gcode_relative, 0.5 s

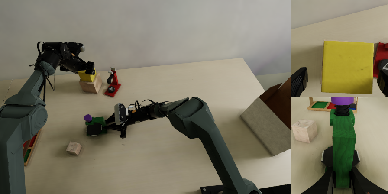R 343 110 36, -4 94 -34, 100 4 0, 22. L 583 210 142, 41 -11 -90, -26 -97 0, 91. Camera 4 -34 723, 57 -5 -82, -9 -100 0

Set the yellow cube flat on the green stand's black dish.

T1 G91 G1 X0.0 Y0.0 Z0.0 A0.0 B0.0 C0.0 S7.8
T2 G91 G1 X3.4 Y-0.9 Z-9.9 A0.0 B0.1 C0.0 S91.3
